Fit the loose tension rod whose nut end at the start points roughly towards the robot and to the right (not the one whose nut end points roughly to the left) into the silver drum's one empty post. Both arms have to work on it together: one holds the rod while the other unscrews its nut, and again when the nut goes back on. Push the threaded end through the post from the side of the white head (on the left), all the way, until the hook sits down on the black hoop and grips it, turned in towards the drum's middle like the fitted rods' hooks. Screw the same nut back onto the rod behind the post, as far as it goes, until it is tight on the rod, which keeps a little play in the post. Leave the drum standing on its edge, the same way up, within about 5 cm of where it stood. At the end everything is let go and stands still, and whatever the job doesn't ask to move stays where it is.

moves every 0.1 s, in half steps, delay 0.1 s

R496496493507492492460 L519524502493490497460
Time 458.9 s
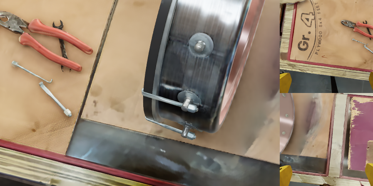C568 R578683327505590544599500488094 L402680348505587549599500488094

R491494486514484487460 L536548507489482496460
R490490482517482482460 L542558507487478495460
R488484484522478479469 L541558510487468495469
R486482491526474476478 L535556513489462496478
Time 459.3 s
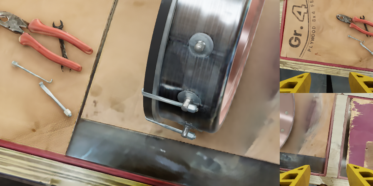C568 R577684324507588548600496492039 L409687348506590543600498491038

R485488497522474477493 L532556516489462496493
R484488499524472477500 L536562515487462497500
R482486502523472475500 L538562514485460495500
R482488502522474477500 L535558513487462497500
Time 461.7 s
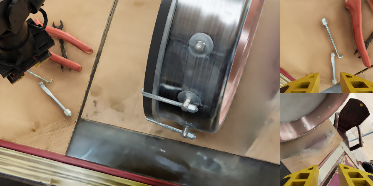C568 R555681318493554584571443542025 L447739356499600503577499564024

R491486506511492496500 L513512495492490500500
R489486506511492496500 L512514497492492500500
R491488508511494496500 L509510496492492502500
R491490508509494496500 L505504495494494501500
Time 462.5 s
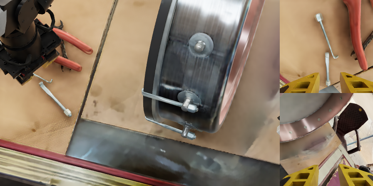C568 R554681318491552585567440543025 L450741356501600502574498567024

R497490505506498501500 L496500491495498503500
R499494504 L496502489493500504500
R500496502 L496502493
L499502494
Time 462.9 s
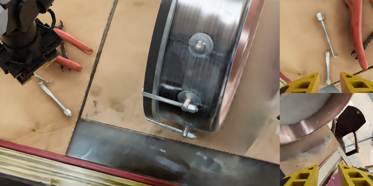C568 R554680319491549586567439542025 L450741356499600499574501567024

hold
hold
hold
hold
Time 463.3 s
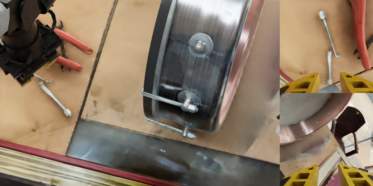C568 R554680319491549587567439542025 L450741355499600498574502567024

hold
hold
L507522492
L514542487
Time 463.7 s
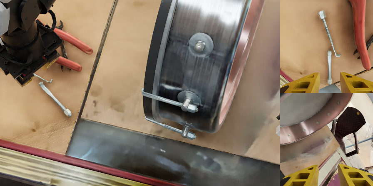C568 R554680319490549587567439542025 L450741355499600498574502567024

L517556482
L517556484
L515548493
L510542498
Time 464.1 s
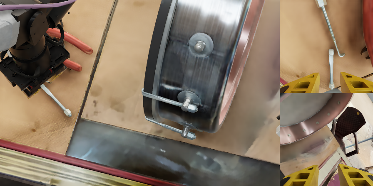C568 R554680319490549587567439542025 L452748352498600497575503566024

L504536501
L502534500
L500534500
L500532498
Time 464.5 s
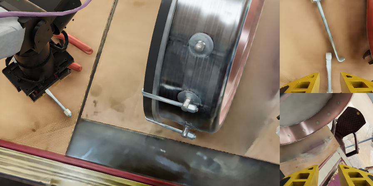C568 R554680319490549587567439542025 L453751352499600499574502567024

L500532498
L499530496
L499524496
L499518496
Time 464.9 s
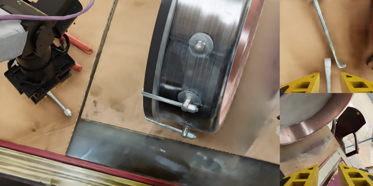C568 R554680319490549587567439542025 L453754352499600499574501567024

L497514497
L497514497
L497514495
L497514495
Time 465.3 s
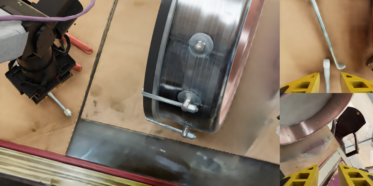C568 R554680319490549587567439542025 L454755352500600499574501567024

L497512495
L498508498
hold
hold
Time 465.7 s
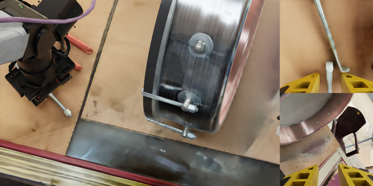C568 R554680319490549586567439543025 L453756352499600498574502567024

hold
R482498500509488492500 L500502500502500500476
R465496499515476484500 L500502500502500500476
R449490499524468480500 L495502495498500502492
R444478504530462479500 L495502495498500502494
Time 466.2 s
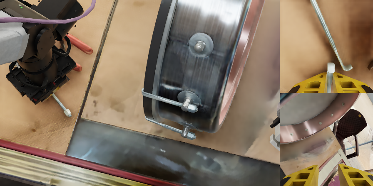C568 R551682318486549586562436546025 L454756352500600500574500567006

R442472506534462478500 L497472495500500502494
R444468508536464478500 L499444494502500502494
R442466506537466480500 L507416496508500498494
R448464505535468482500 L518388500514500497494
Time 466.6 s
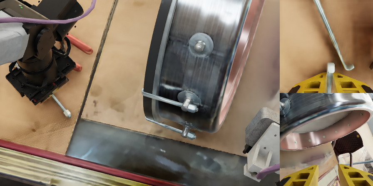C568 R541682317472541587544425550025 L453755351499600498574502567006

R456464505532474487500 L527378513523498493494
R460464504530478487500 L530372516528496490494
R455464501528476490500 L527378511528494490494
R453464502528476490500 L526378507528494490494
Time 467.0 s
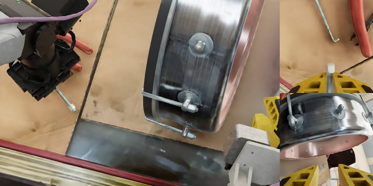C568 R533680316460533585528416546025 L458741350502600506574494567006

R468468503523484493500 L521400510525494493494
R465470501525484493500 L518396508527494490494
R462470502525482493500 L517392504528494488494
R455470499527478490500 L521378502532494485494
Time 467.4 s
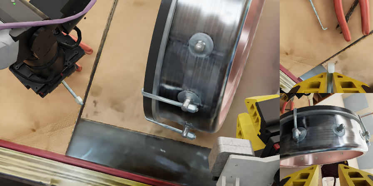C568 R528678316453529583521412542025 L461732350504599514573487568006

R465470501522484495500 L519390504528494486494
R462470502523484495500 L517388503529494483494
R455472501523482493500 L512388499527492484494
R447474499525478491500 L513378493531492483494
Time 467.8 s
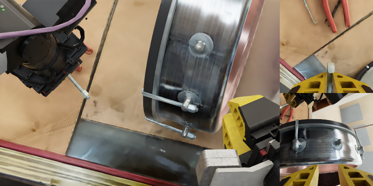C568 R522676314445523580512407535025 L465721348509597524570477567006

R460476503521484493500 L512390497527494484494
R460474503523486493500 L507386494529492482494
R455470499525484495500 L502386491526492480494
R444468496527480492500 L503374485530492477494
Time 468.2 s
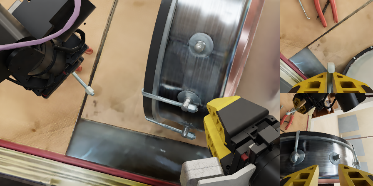C568 R516674313439520576504404529025 L467711345514594531568468566006

R459472501522486495500 L502390489526494480494
R457472501523486495500 L499386486526492478494
R453468500525486495500 L494388483526492476494
R440464495529480494500 L493376477527490474494
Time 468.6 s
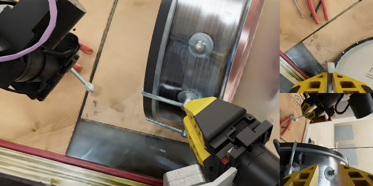C568 R510672313433517572497402520025 L468700342520590539564458564006

R455470499524486497500 L492392481524494477494
R455464501526488498500 L486386481525492474494
R451458498530488498500 L481390478523492475494
R438458495532484495500 L479380470525492472494
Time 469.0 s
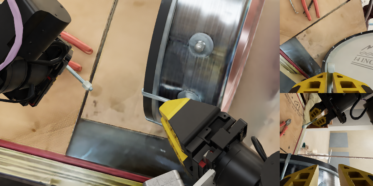C568 R502671312427514567491401511025 L468689338526585546558448562006

R455462499526490498500 L483394477523492475494
R456454505529492500500 L477392476523492473494
R454444506535492501500 L472394473522490471494
R446442505537490500500 L471388469522492471494
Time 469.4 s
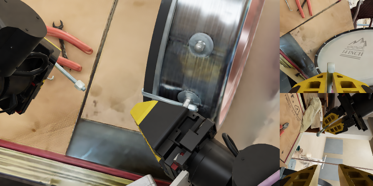C568 R494672312423513562483401499025 L466678333533578553551438560006

R456440505533492503500 L474396473520492471494
R457442511529496504500 L477418487518492478494
R460444515526498505500 L481446498513494485494
R460438515526498509500 L486460503510496490494
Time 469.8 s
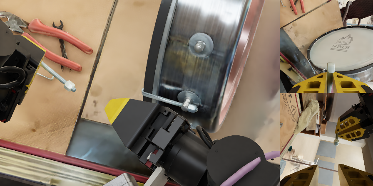C568 R487672314421512560478403490025 L464670329538573557545431557006

R464442514522498509500 L488460503510498490494
R470448511520498508500 L490460502510498490494
R475448507518498508500 L492460500510498490494
R477448507516500509500 L492462500510498490494
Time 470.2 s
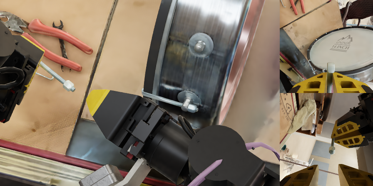C568 R482670317420509560476404483025 L464669329539572558544431557006

R477452505516498509500 L492468500509498492494
R477454505514498509500 L494480501505498495494
R477456505514500509500 L501492504
R482456502512500510500 L505502503
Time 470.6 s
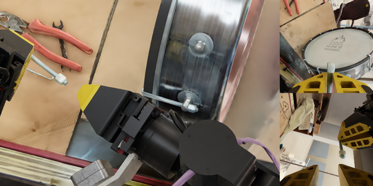C568 R479670318420508560476405480025 L462665329541568561541427555006

R487456499510500510500 L505504503
R492456500510500510500 L504504501
R494456499508500510500 L505504503
R494458499508500510500 L506504501
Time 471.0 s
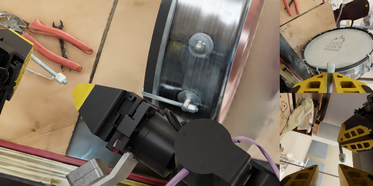C568 R479669318420507560476405479025 L462665329541568561541427555006

R494458499508500510500 L504504501
R494466499506500509500 L502502502
R496480499503500505500
R498494500
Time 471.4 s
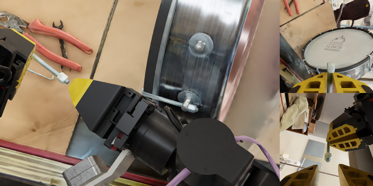C568 R478664318420502559480405475025 L463665329540568561541427555006

hold
hold
hold
R491504508495500503500
R485506514491500506500
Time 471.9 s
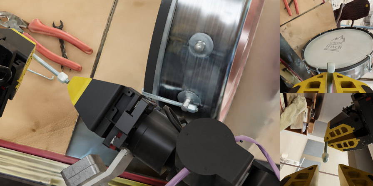C568 R478664318420501560480405475025 L463665329540568561541427555006

R481506518488500509500
R488502513490500508500
R492494510493500508500
R492490510495500507500
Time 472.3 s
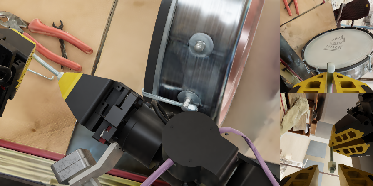C568 R475666320420503560481404479025 L463665329540568561541427555006

R488490513497500505500
R487496515
R490498512
R496498509
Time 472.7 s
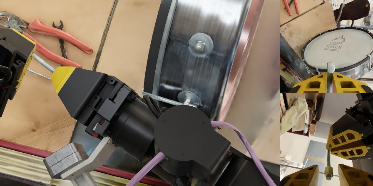C568 R472665322420502560482404480025 L463665329540568561541427555006

R499496504
R501496504
R501496504
R503498503
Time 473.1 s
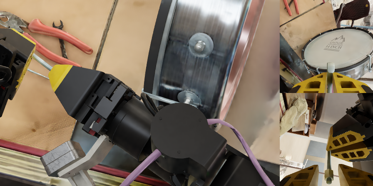C568 R472665322420502560482404480025 L463665329540568561541427555006

R503498503
hold
hold
hold
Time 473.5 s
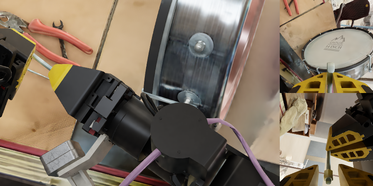C568 R472665322420502560483403480025 L463665329540568561541427555006

hold
hold
R500500500500500500476
R500500500500500500476
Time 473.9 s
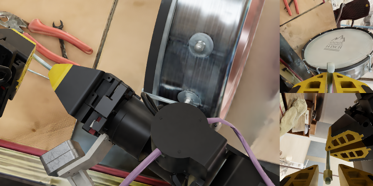C568 R472665322420502560483403481017 L463665329541568561541427555006

R500500500500500500491
R500500500500500502492
R500500500500500502492
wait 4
L500500500500500500519
L500500500500500500519
L500502500500500500514
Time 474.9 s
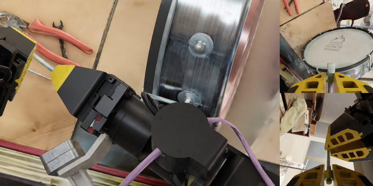C568 R472663322420500560485403480009 L463665329541568561541427555023

R500510500
R500514500499500494492
R500516500499500494492
R500516500463500520492 L502498498497508495500
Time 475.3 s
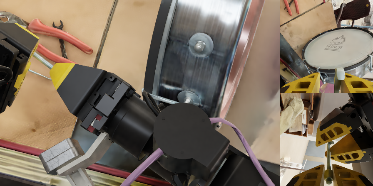C568 R472663322420499559486403480009 L463666329540569560541427555023

R500514500428498546492 L503498495494516489500
R500508500399498571492 L505496493490522484500
R500508500385498582492 L508494490488528480500
R500508500376500588492 L514490487487532478500
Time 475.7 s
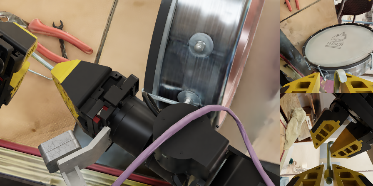C568 R472664322420499559508401510009 L463666329546569555540428556023

R500508500372500591492 L517492486487534478500
R500508500370498591492 L521494483487534478500
R500506500370498591492 L521494481487534478500
R500508500368498592492 L518490480489534478500
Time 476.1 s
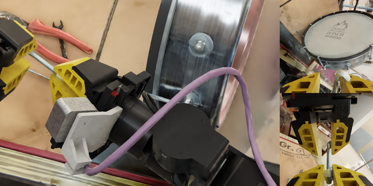C568 R472664322420499560550443565009 L463667329560568542540429557023

R500506502369500594492 L517488482489534476500
R500506500369500594492 L516486480489536476500
R500504502369500594492 L516486480489536476500
R500504500371498593492 L518488480489536476500
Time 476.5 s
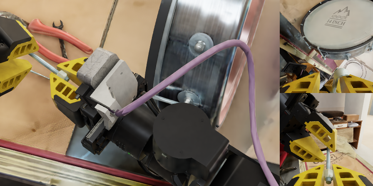C568 R472664322420499560560507580009 L464666328570564531540429557023

R500506502371498593492 L519494482487536476500
R500506502371500593492 L519498484485536477500
R500506502371500593492 L519496484485536477500
R500506500406500565492 L515496484490528482500
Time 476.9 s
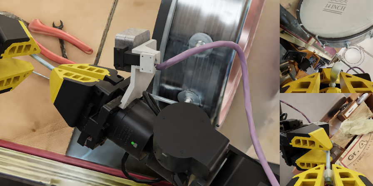C568 R472664323421500561540575553009 L465665327580558517540428556023

R500506500441500539492 L511496483493520487500
R500506500469500519492 L507496484494512493500
R500506502485500507492 L504496491497506495500
R500506502492500502492 L503498493497504497500
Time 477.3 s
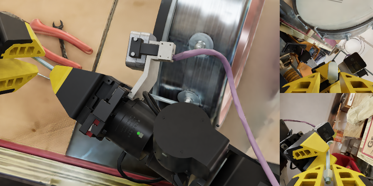C568 R472664323421500561520594527009 L466665326584553509541427555023

R500506500 L501498496
R500506500 L501498496
R500506500
hold
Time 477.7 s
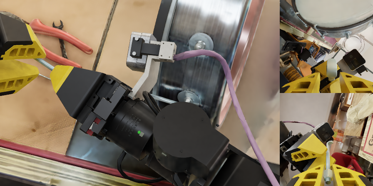C568 R472664323421501561519595524009 L467665326585552507541427555023

hold
hold
hold
hold
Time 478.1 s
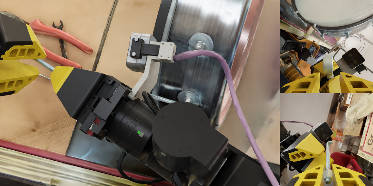C568 R472665323421502561520595524009 L467665325585552506541427555023

hold
L500502502
L503502503
L503502503
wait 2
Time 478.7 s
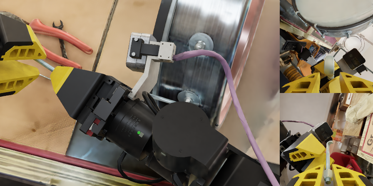C568 R472665323421502561520595524009 L467665325585552506541427555023

hold
hold
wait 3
L500502502498500502476
L500502502498500502476
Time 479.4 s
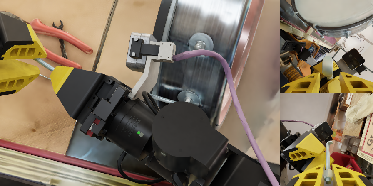C568 R472665323421502561520595524009 L467665326585552507541427554015

L500500500498500502492
hold
R500496498
R500496498
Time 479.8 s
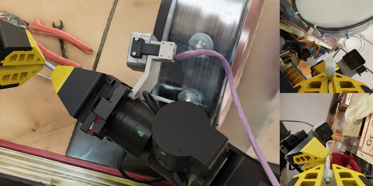C568 R472665323421502561521595524009 L467665326585553506541427555005

R500496498
R500496498
R500496498514500489492
R500496498530500479492
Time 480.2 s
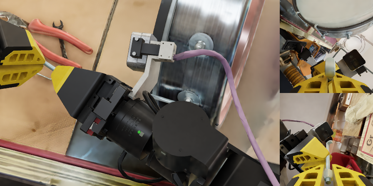C568 R472665323421502561521594525009 L467665326585553506541428556004

R500496500556500457492
R502498502580500442492
R502498502594502431492
R500498500602500423492
